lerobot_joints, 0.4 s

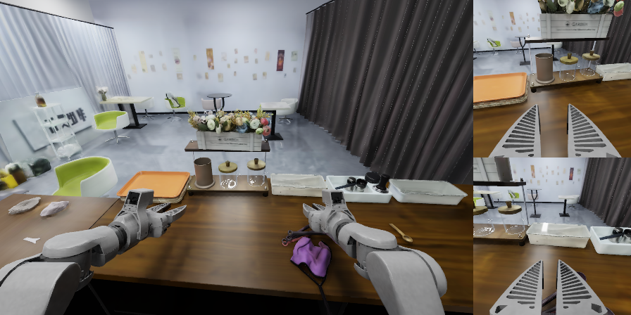R joints -64 -1 2 -141 0 -64 1, 598 -240 115, 89 0 -46, 0 -100 0, 26. L joints 67 13 -16 -149 -11 68 -21, 558 240 160, 87 -23 -44, -26 -97 0, 52. Base. Camera 55 22 609, 89 1 -46, 0 -100 -2
{"right_j1.pos": -63.9, "right_j2.pos": -0.7, "right_j3.pos": 1.7, "right_j4.pos": -141.2, "right_j5.pos": 0.4, "right_j6.pos": -64.4, "right_j7.pos": 1.5, "right_grip.pos": 21, "left_j1.pos": 67.4, "left_j2.pos": 13.2, "left_j3.pos": -16.3, "left_j4.pos": -148.6, "left_j5.pos": -10.9, "left_j6.pos": 67.6, "left_j7.pos": -21.4, "left_grip.pos": 43, "forward.pos": 0.0, "left.pos": 0.0, "turn_left.pos": 0.0}

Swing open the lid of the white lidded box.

{"right_j1.pos": -63.9, "right_j2.pos": -0.7, "right_j3.pos": 1.7, "right_j4.pos": -141.1, "right_j5.pos": 0.4, "right_j6.pos": -64.4, "right_j7.pos": 1.5, "right_grip.pos": 22, "left_j1.pos": 67.4, "left_j2.pos": 13.2, "left_j3.pos": -16.4, "left_j4.pos": -148.6, "left_j5.pos": -10.9, "left_j6.pos": 67.6, "left_j7.pos": -21.4, "left_grip.pos": 44, "forward.pos": 18.7, "left.pos": -8.4, "turn_left.pos": 0.0}
